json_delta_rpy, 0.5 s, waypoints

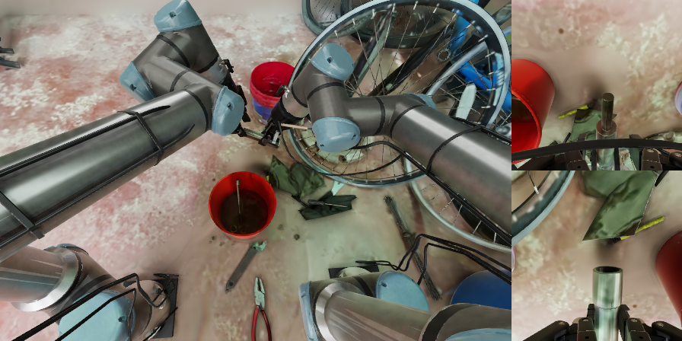R 447 -55 189, 10 37 -92, -97 25 0, 27. L 463 5 229, -10 -39 -91, 97 -26 0, 50. Camera 63 11 743, 44 -6 -89, -6 -100 3

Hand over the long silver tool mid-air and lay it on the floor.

{"right": {"position": {"x": -0.1, "y": -0.3, "z": 0.1}, "rotation": {"roll": 0.0, "pitch": -0.1, "yaw": 0.1}, "grip": 0.00}, "left": {"position": {"x": -3.5, "y": -12.4, "z": -29.1}, "rotation": {"roll": 0.0, "pitch": 0.1, "yaw": -0.1}}}
